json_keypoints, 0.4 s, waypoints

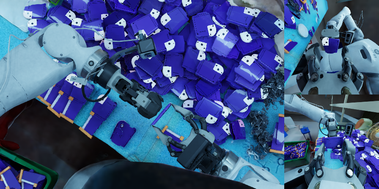R 290 -6 222, 48 88 -1, 87 -48 12, 56. L 303 17 225, -40 -92 2, -11 6 99, 66. Camera 189 21 1050, 17 4 -99, 21 -98 0
{"right": {"points": [232.2, -111.5, 222.5, 256.9, 11.8, 217.2, 323.1, -24.5, 226.7]}, "left": {"points": [351.1, 127.5, 222.6, 298.8, 20.1, 267.2, 307.9, 14.7, 181.8]}}

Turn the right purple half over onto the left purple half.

{"right": {"points": [232.2, -111.5, 222.4, 262.4, 8.7, 217.9, 317.5, -21.5, 225.8]}, "left": {"points": [347.7, 119.8, 223.6, 293.4, 12.7, 266.5, 304.0, 7.8, 181.0]}}
